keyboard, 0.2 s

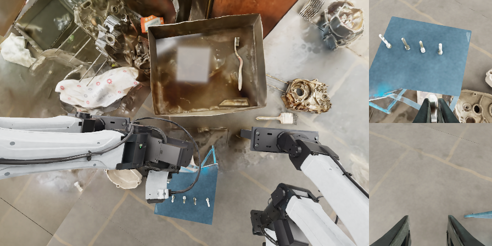R 254 586 -393, -9 59 -80, -99 0 11, 34. L -67 509 -175, 14 69 -71, -99 7 -13, 9. Camera 933, -3 100 0, 100 3 0

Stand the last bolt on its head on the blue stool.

L> a6 f15 s25 k5 e3 x9
